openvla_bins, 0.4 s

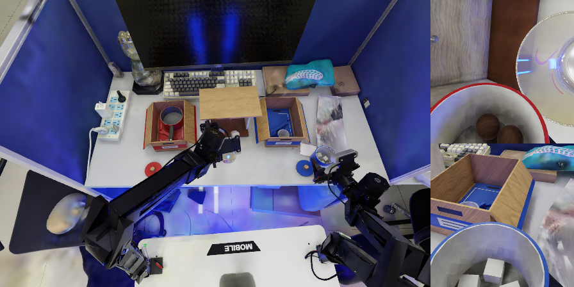R 384 52 774, -30 -67 68, 95 -29 13, 70. L -1 -24 790, 19 -37 91, 13 93 35, 70. Camera 833, -2 -44 -90

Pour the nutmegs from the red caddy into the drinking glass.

128 128 128 128 128 128 159 136 129 126 141 84 150 159
